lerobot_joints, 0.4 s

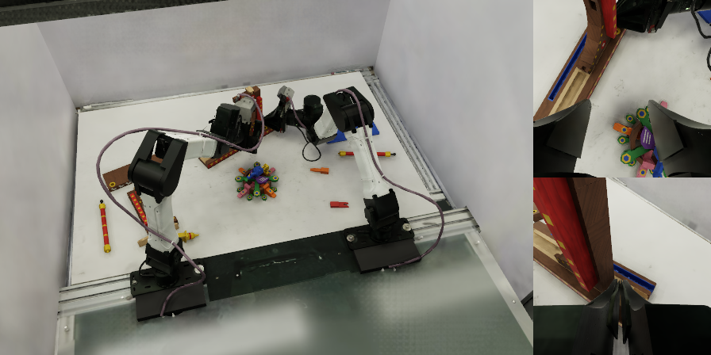R joints 11 140 70 67 -50 -2, 511 -77 49, 49 87 -4, 87 -49 0, 0. L joints -39 99 58 9 0 -3, 370 10 117, 66 -52 -54, -60 -80 4, 73. Camera -595 162 1148, 61 -14 -78, -22 -98 0
{"right_j1.pos": 11.2, "right_j2.pos": 139.7, "right_j3.pos": 70.3, "right_j4.pos": 66.5, "right_j5.pos": -49.8, "right_j6.pos": -2.2, "right_grip.pos": 0, "left_j1.pos": -38.9, "left_j2.pos": 99.0, "left_j3.pos": 58.3, "left_j4.pos": 8.5, "left_j5.pos": 0.1, "left_j6.pos": -2.7, "left_grip.pos": 86}

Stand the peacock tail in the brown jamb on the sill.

{"right_j1.pos": 11.2, "right_j2.pos": 139.7, "right_j3.pos": 70.3, "right_j4.pos": 66.5, "right_j5.pos": -49.8, "right_j6.pos": -2.2, "right_grip.pos": 0, "left_j1.pos": -48.6, "left_j2.pos": 100.8, "left_j3.pos": 81.9, "left_j4.pos": -36.5, "left_j5.pos": -6.0, "left_j6.pos": -41.6, "left_grip.pos": 86}
